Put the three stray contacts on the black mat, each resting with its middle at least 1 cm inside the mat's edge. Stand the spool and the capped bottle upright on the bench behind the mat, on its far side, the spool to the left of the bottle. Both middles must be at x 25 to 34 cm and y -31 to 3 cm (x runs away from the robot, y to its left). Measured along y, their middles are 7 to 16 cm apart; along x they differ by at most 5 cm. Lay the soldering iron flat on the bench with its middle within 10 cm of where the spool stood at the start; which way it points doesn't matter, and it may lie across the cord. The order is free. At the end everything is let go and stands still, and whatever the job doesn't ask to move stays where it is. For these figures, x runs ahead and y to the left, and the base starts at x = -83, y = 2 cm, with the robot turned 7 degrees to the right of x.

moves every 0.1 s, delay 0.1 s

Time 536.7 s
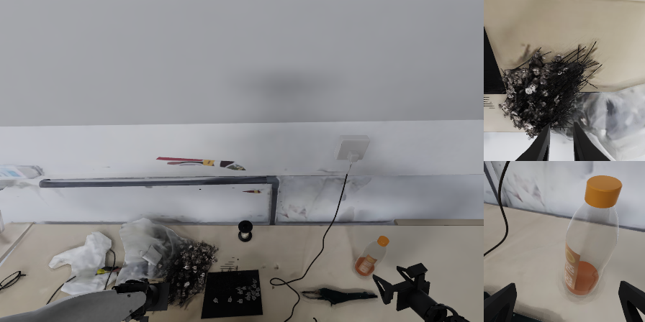C541 R616690335477539589597499526087e666590223 L437696319497594535400499496020e366592237 E500540

R510506496
R507502499501500501500
R506499502
R508500502502501501500
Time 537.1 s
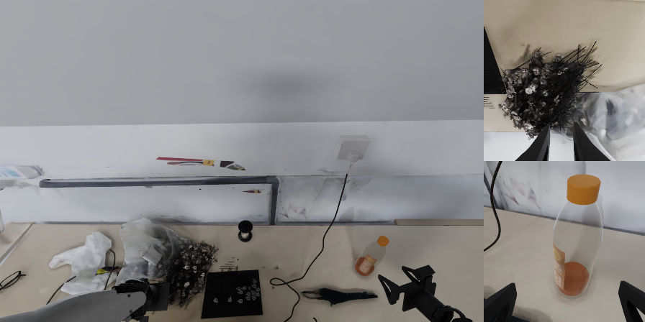C541 R619692334476538589596499527087e666590222 L437696319497594535400499496020e366592237 E500540

R507500502
R506500501501500501500
R506499502502500501500
R505499502
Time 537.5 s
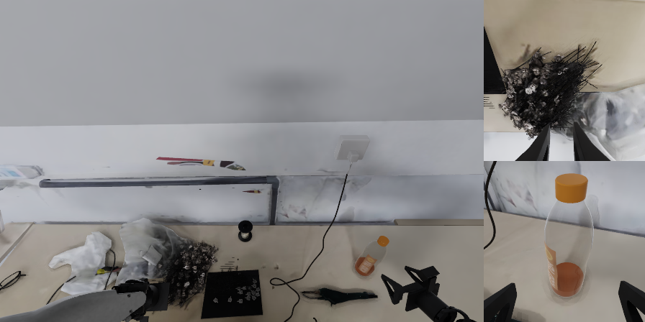C541 R622693335476535590597499526087e666590222 L437696319497594535400499496020e366592237 E500540

hold
hold
R498499501
hold
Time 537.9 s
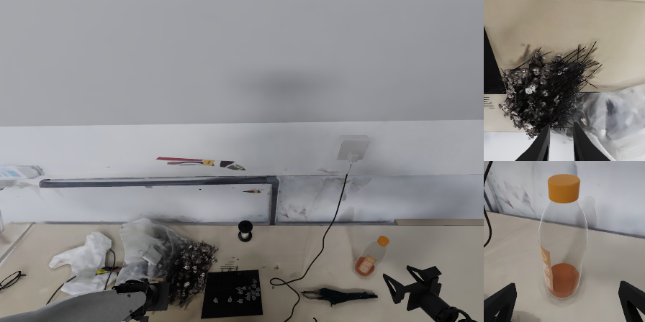C541 R623693335476535591597499526087e666591222 L437696319497594535400499496020e366592237 E500540

hold
hold
hold
R498501507
R496504514
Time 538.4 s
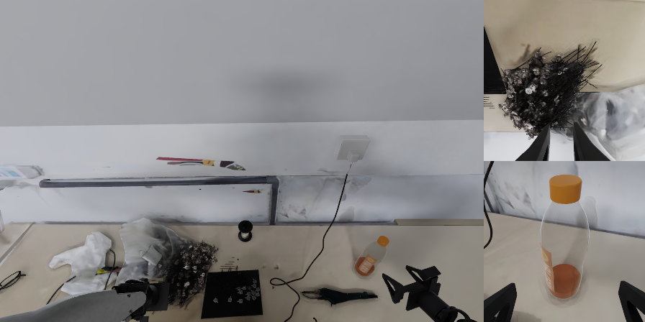C541 R623693335476535591597500526087e665592223 L437696319497594535400499496020e366592237 E500540

R491508525
R487509532
R486508537
R486508537
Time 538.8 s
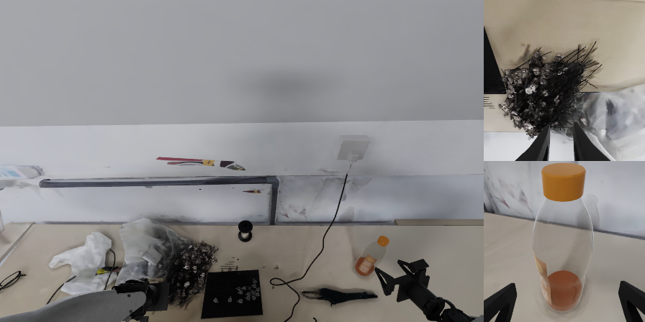C541 R620698344476535591597500526087e662597227 L437696319497594535400499496020e366592237 E500540

R490507530
R491505524
R495501514500500500466
R499499506500500500466
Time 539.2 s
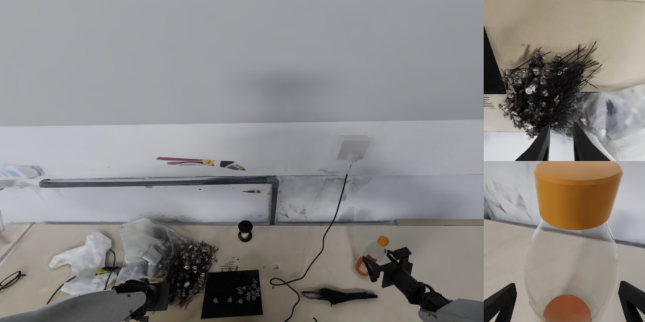C541 R616701355476534591597500526073e657604233 L437696319497594535400499496020e366592237 E500540

R501497502500500500480
R502498501500500499491
R502498501500500499491
R502497501500500500491
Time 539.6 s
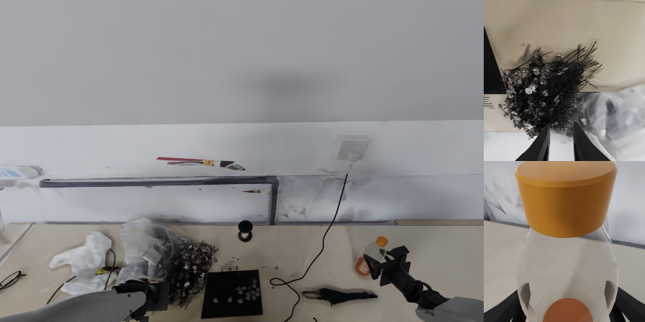C541 R616701355475534591597501526063e657604234 L437696319497594535400499496020e366592237 E500540

R502491501
R502485500
R502473499
R501464499e513482487
R501467500e511484488
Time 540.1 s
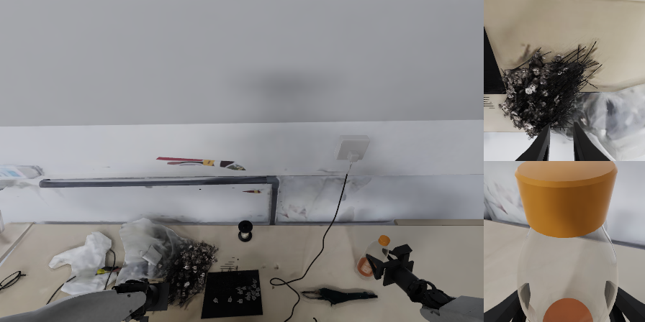C541 R616696354475536590597501526063e659601232 L437696319497594535400499496020e366592237 E500540

R503477497
R500493494
R498497497
R498498499
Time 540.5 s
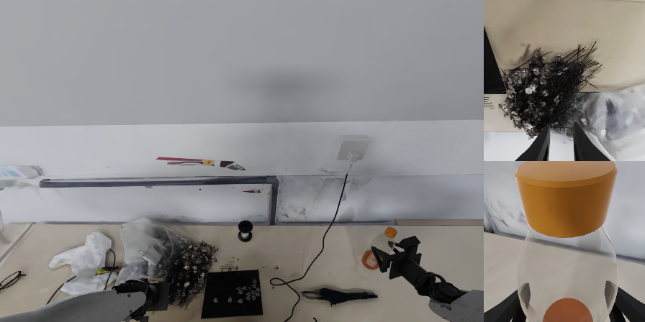C541 R618688354476535590597500526063e662597229 L437696319497594535400499496020e366592237 E500540

R498498500
R499498500
R500498501
R500498501
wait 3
R492498496500500500505
R484498492
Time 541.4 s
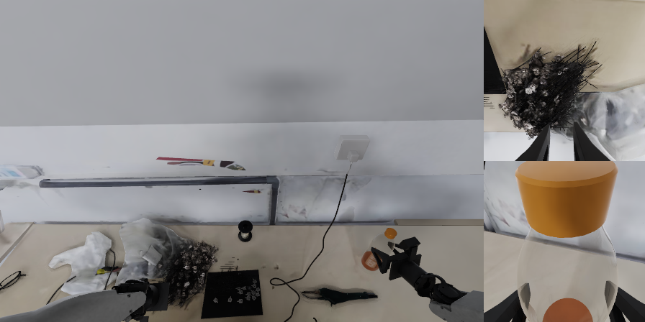C541 R617688354476535591597500525063e662597229 L437696319497594535400499496020e366592237 E500540

R471498485
R466499482
R466499482
R465500484
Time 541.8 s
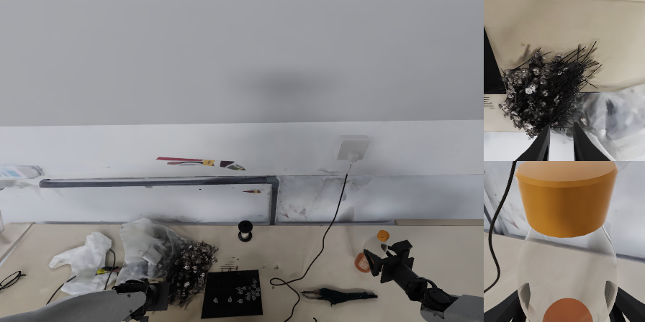C541 R608686350477534591597500525063e662597229 L437696319497594535400499496020e366592237 E500540

R463500485
R461499486
R472499490
R472500492e493511498
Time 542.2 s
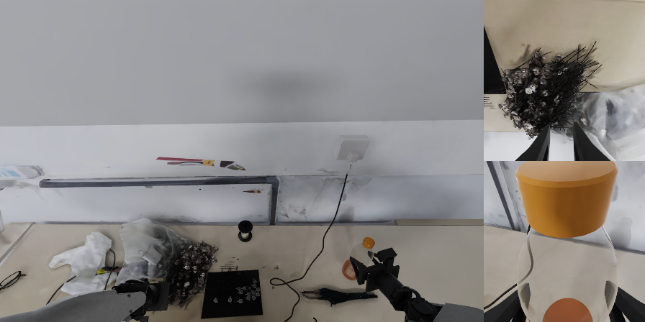C541 R594686345476535591597500525063e660600229 L437696319497594535400499496020e366592237 E500540

R468500492e491515498
R461502489
R467502491
R468501494
